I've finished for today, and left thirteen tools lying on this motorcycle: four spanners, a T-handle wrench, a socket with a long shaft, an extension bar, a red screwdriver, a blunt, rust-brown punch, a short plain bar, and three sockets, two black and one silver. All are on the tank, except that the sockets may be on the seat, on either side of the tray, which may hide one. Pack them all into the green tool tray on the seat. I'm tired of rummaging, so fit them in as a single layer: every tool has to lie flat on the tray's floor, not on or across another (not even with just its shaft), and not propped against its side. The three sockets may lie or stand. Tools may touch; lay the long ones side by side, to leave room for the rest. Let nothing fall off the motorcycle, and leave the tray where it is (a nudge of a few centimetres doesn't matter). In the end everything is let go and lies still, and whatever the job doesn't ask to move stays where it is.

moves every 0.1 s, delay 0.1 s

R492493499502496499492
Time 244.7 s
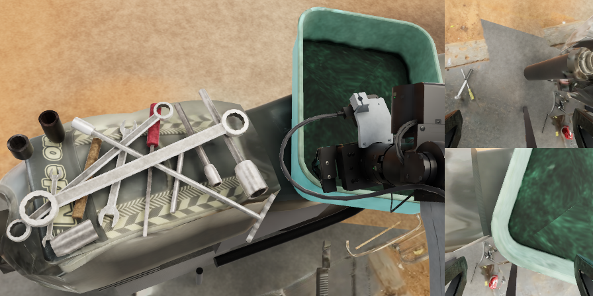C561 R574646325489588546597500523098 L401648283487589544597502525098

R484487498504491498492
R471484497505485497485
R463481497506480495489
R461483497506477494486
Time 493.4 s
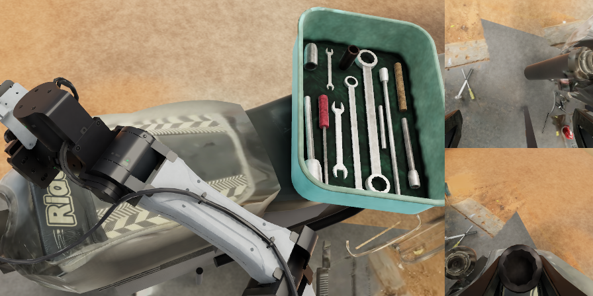C561 R445645327427556539547500588031 L401648283487589544597502524098

R502495499
R501495499
R501496499
R501495499
R501496499
R501496499
R501496499
R501496499
R501496499
R501496499
R501496499
R501496499
R501497499
R501498499
hold
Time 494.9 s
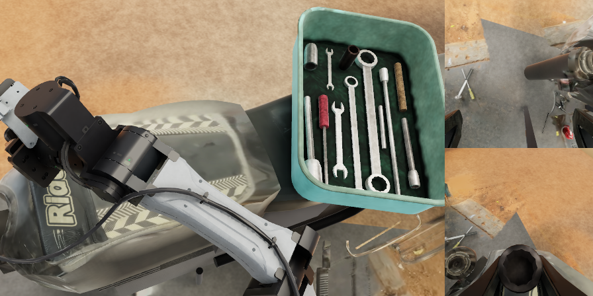C561 R446644327426555539547500588031 L401648283487589544597502524098

R500503500
R499505500
R499506500
R499505500
R511506506
R523506511
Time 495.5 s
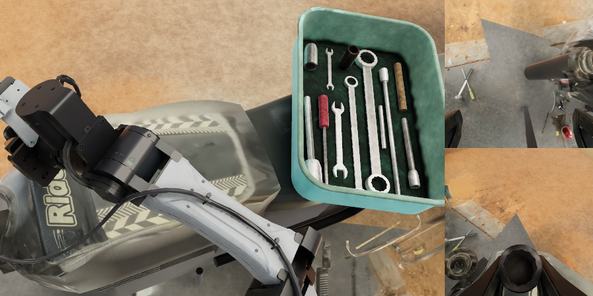C561 R446643327426554539547500588031 L401648283487589544597502524098

R535506516500502498490
R541500519
R539499516501502500490
R537501515
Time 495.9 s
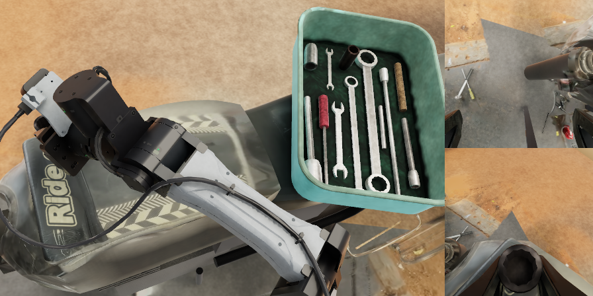C561 R457644334428555542550500587031 L401648283487589544597502524098

R537506514499501499490
R536508514
R536508515499501499490
R537506515500501499490
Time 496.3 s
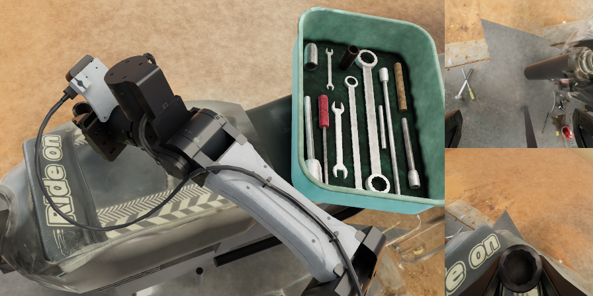C561 R470644340429555544553500585031 L401648283487589544597502524098

R536506514
R536505514500501499490
R536506515500501499490
R535507514499501499490
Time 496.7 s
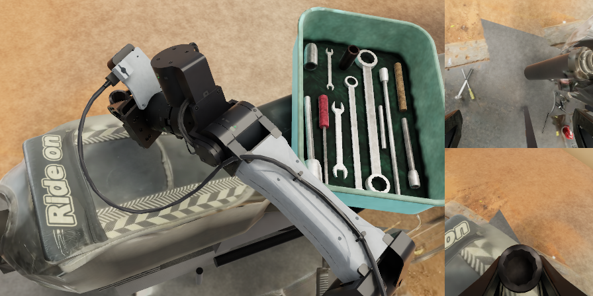C561 R483644347431554547556500583031 L401648283487589544597502524098

R535508514499501499490
R535508514499501499490
R534508514499501499490
R535508514499501499490
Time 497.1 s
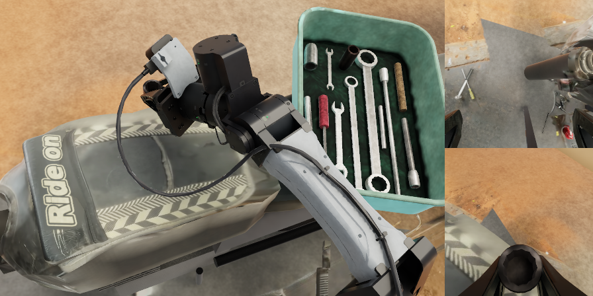C561 R495644353433555550560500580031 L401648283487589544597502524098

R536508514499501499490
R535508513499501499490
R535509513499501500490
R535510513498501500490
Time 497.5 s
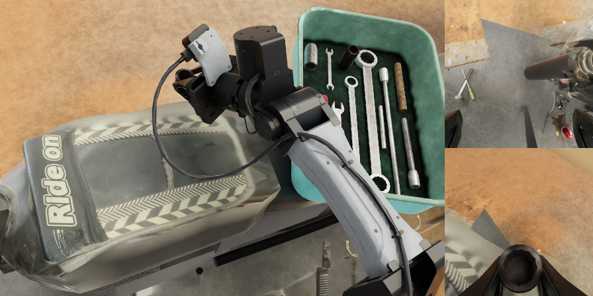C561 R508644360435554554564499577031 L401648283487589544597502524098

R534510513498501500490
R534509514498501499490
R534510513498500499490
R533511513498500499490
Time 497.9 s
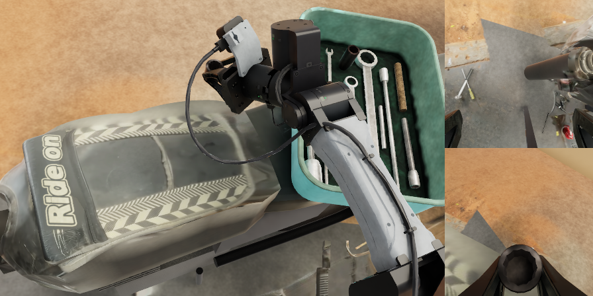C561 R521644366438553557568499574031 L401648283487589544597502524098

R534510515498500500490
R534511516497500500490
R532511518497500500490
R531510521498500500490
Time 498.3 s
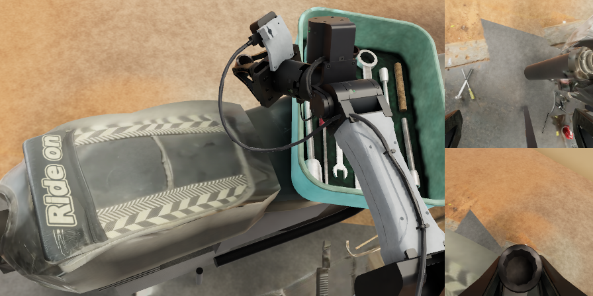C561 R535644371441554560571499571031 L401648283487589544597502524098

R532513522497500500490
R532515522497500500490
R533514523497500500490
R533514523497500500490
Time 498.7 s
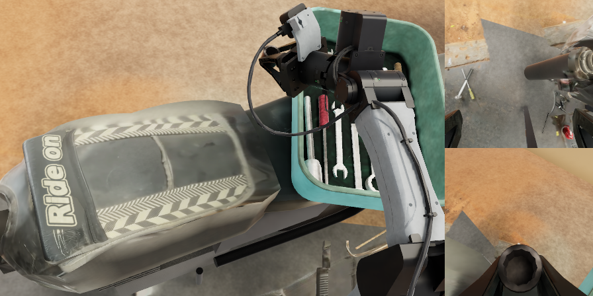C561 R547644377443554563574499568031 L401648283487589544597502524098

R532513523498500501490
R533514523498500501490
R534514522497500501490
R533515522497499501490
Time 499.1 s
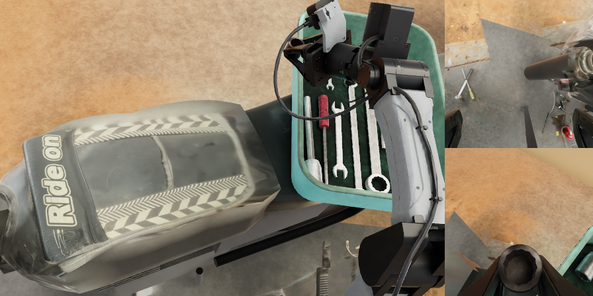C561 R559645383446554565576498565031 L401648283487589544597502524098

R534517523497499501490
R534520523497499501490
R532521522498499502490
R528532519498499502490
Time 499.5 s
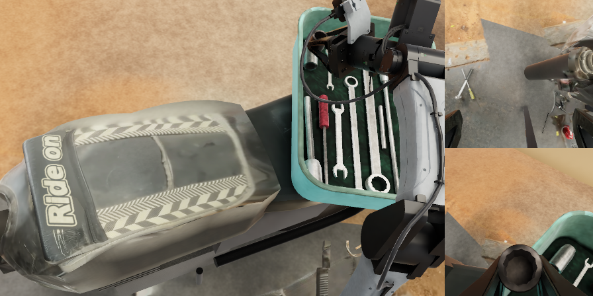C561 R572646390449554567578498562031 L401648283487589544597502524098

R523541516497498502490
R518546515497498502490
R511560511494497503490
R507570508493497503490
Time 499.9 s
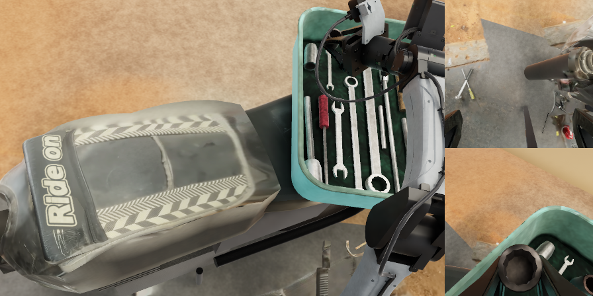C561 R580650395450551570579495561031 L401648283487589544597502524098

R503572505492498503490
R501567502492498503490
R500558500493498503490
R500550500494498503490
